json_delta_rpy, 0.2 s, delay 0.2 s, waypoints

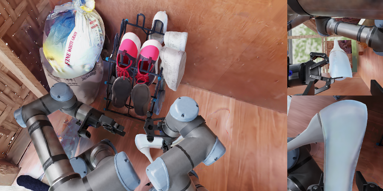R 205 -129 410, -11 -1 -99, 94 33 -11, 50. L 198 36 396, -16 -98 7, 3 -8 -100, 87. Camera 3 -14 1227, 42 2 -91, 28 -95 11

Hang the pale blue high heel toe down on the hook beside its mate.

{"right": {"position": {"x": 0.7, "y": -0.7, "z": 0.7}, "rotation": {"roll": -0.1, "pitch": 0.0, "yaw": 0.1}, "grip": 0.13}, "left": {"position": {"x": -5.9, "y": -33.0, "z": 0.0}, "rotation": {"roll": 0.4, "pitch": 0.2, "yaw": 0.3}, "grip": 1.00}}
